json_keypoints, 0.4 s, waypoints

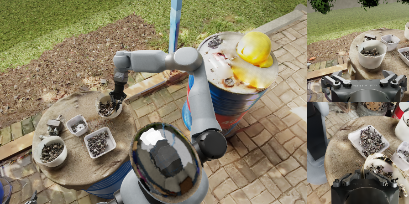R 470 -31 110, -36 51 -78, 69 71 14, 9. L 297 481 193, 77 -26 -59, -33 -94 -1, 102. Camera -81 80 1117, 42 -28 -87, -55 -83 0
{"right": {"points": [513.8, -91.6, 204.0, 460.4, -40.9, 108.2, 480.4, -20.4, 112.2]}, "left": {"points": [205.6, 512.3, 263.9, 277.2, 423.3, 192.7, 317.7, 538.1, 194.0]}}

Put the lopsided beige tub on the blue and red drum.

{"right": {"points": [514.9, -87.2, 211.0, 465.5, -31.6, 116.3, 479.3, -17.5, 119.5]}}
